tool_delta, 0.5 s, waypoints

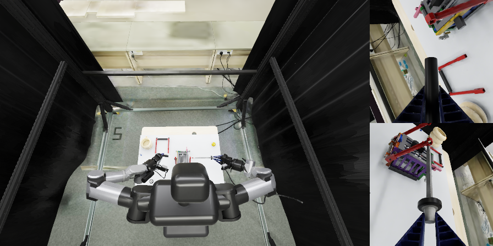R 255 1262 253, -87 39 31, -1 -64 77, 16. L -171 1217 267, 45 69 56, -41 72 -56, 19. Camera 1440, 1 91 42, 100 -1 0

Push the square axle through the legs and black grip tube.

R500501500500500500484 L620449563529529462481
